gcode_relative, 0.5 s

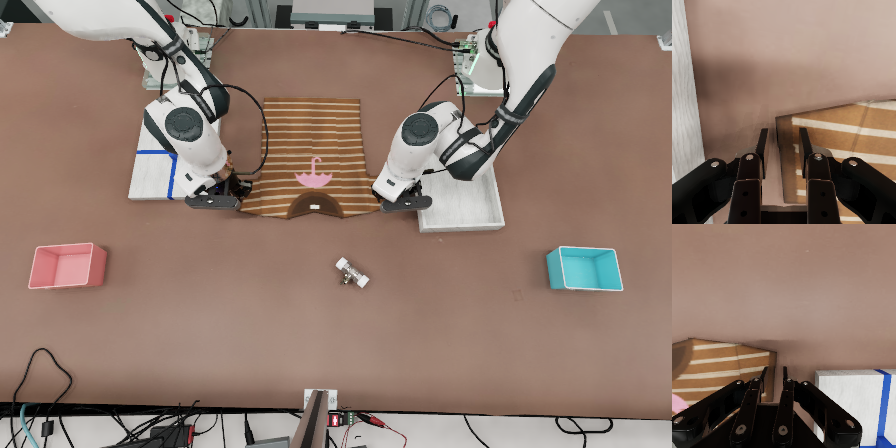R 464 -263 32, 1 -1 -100, -1 -100 1, 27. L 453 188 19, -1 0 -100, 13 -99 0, 28. Camera 837 30 933, -31 0 -95, -2 100 0

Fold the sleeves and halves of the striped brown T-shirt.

T1 G91 G1 X0.2 Y-0.6 Z-1.3 A0.1 B-0.2 C0.1 S27.8
T2 G91 G1 X0.1 Y-0.6 Z-1.3 A-0.1 B0.2 C0.1 S27.9
